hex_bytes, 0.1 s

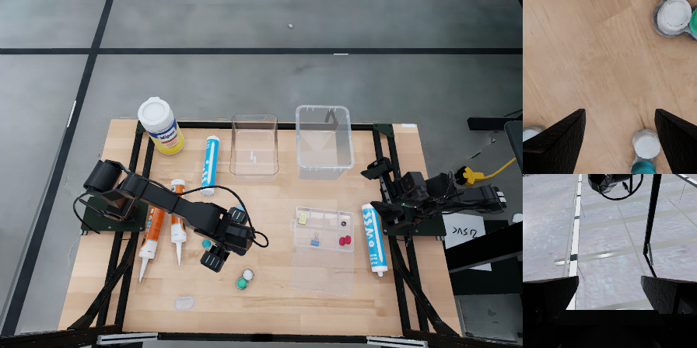R 269 713 274, -85 -53 -4, 12 -10 -99, 80. L -93 960 181, 18 98 -6, -47 4 -88, 48. Camera 1040, 0 92 40, 100 0 0

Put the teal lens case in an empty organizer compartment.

80080080080080080000079183B81F7EB79C81B65E
